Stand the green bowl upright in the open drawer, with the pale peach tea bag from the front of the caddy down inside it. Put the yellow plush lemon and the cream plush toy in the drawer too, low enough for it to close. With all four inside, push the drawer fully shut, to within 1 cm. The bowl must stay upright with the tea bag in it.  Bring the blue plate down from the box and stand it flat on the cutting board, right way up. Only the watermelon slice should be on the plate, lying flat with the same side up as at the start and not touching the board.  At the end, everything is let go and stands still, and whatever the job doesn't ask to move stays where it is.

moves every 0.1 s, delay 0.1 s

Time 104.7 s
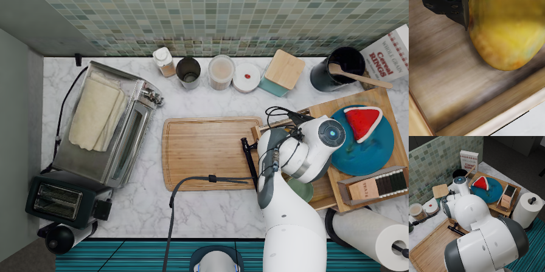C588 R573751253500600501597501474089e525613166

R502411489498500499460
R512412479498498498460
R521416471497496498460
R530437462497493497460
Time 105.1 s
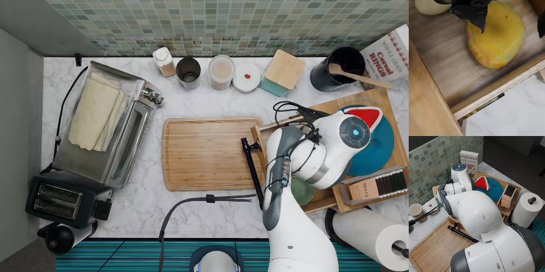C588 R573729254498600503597503475052e523607156

R536455457496491497460
R539470455496490497464
R529482463495493498480
R529488462495492498491
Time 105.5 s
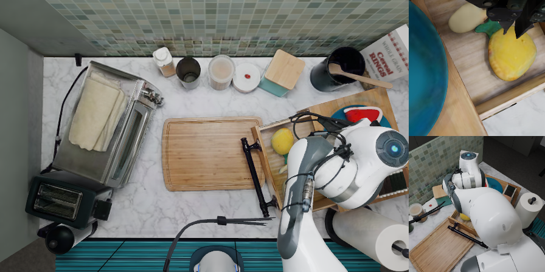C588 R583715246498600504599503483004e523604148

R530491461495491497500
R534491457496490497500
R528490461496492498500
R528490459496492498500
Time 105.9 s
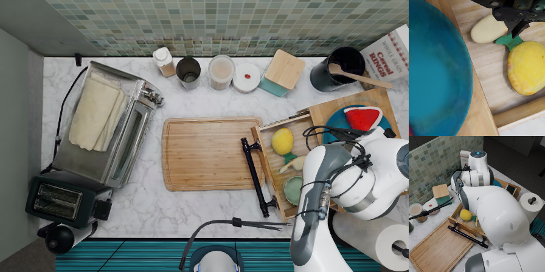C588 R592715239498600503600502492000e525603147

R528490457496491498500
R531491454496490498500
R524491460496492498500
R525491458496492498500
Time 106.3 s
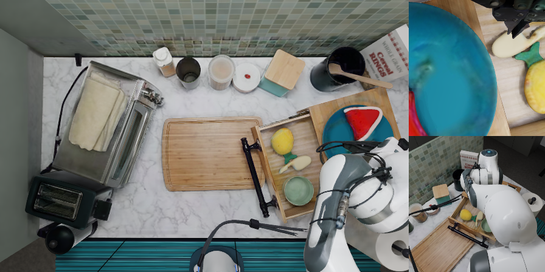C588 R601714231499600503600501501000e526603146

R526491457497491498500
R529491454497489498500
R523491460497492498500
R524491461497492498500
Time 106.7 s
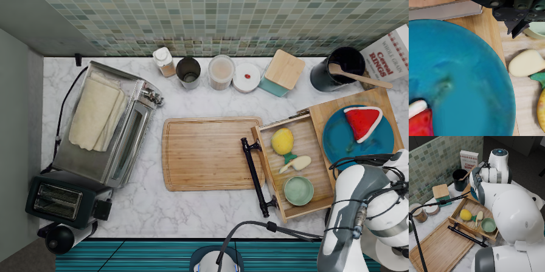C588 R610714223499600503599501510000e528603144

R523492463497492499500
R523492464497492499500
R522492467497493499500
R518492472497495499500
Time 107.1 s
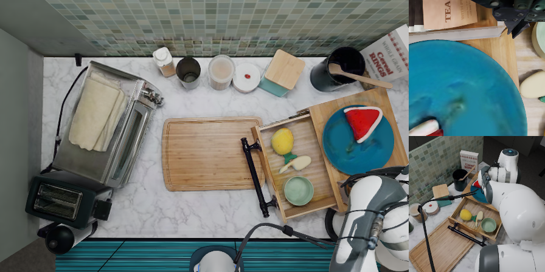C588 R618714215499600503598501519000e529603143

R513496479497496499500
R510500484497497499500
R508502486497498499500
R508504487497498499500
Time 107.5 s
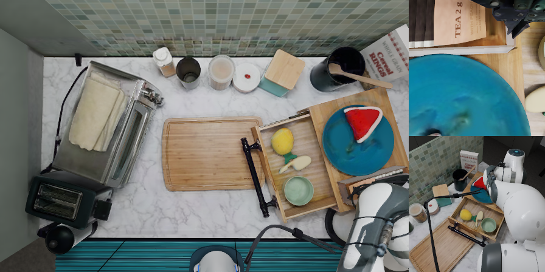C588 R621714210499600503597500523000e530603142

R509506487497498499500
R509508487497499499500
R510508488498499499500
R508507489
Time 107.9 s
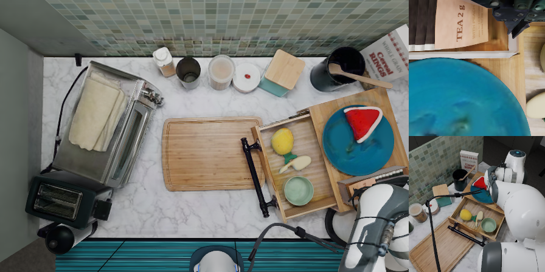C588 R622715209499600502597501525000e531603143

R507504491
R505502493
R503500494
R503499495
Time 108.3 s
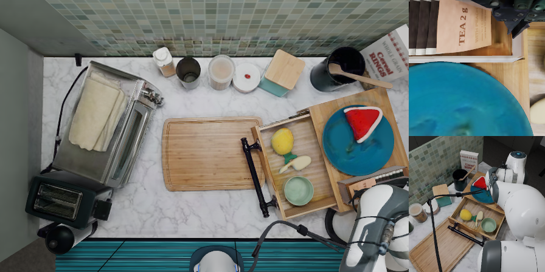C588 R624717207499600501597501526000e531604143

R503499495
R503499495
R503499495
R503499495
R503499495
R502500496
R501500498
hold
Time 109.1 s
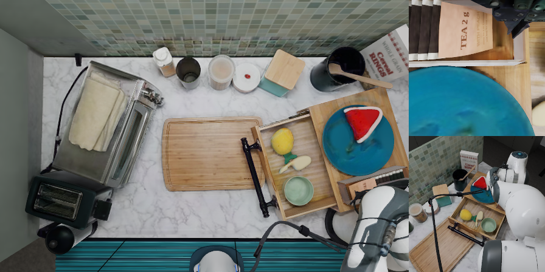C588 R624717206499600501597500525000e531604143

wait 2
R499510500
R500520500499501499500
R500531499
R499538499
R498534499
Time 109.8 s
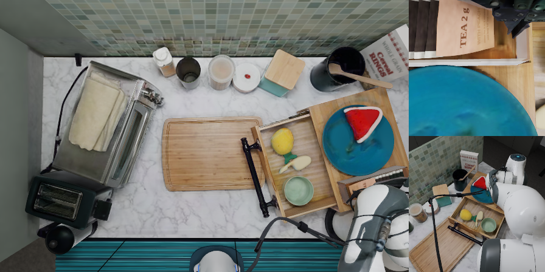C588 R625721206500600501597500525000e532604144

R498528501
R498520503
R497515504
R497513505
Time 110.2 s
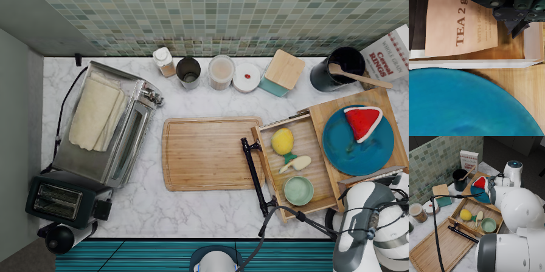C588 R625730205501600499597499525000e534606148

R496513505
R496510505
R496507505
R500500500500500500500
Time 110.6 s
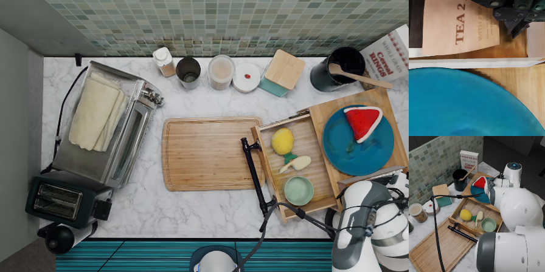C588 R625732205501600499597499525000e534606148

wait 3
R498503503501500501500
R496506505502501501500
R500506506502501501540
R503506507502501501540
R506504507502501501540
R507502505501501501540
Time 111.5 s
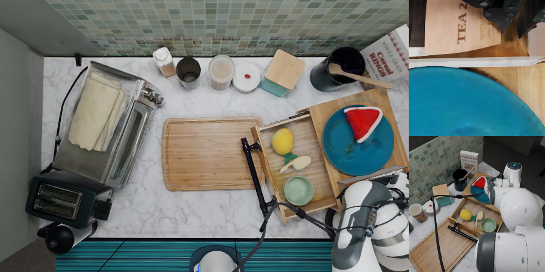C588 R626732205502600499597499525019e534606148

R507500504501501502540
R507500502500501502540
R508499502500503503538
R509499501500505503536
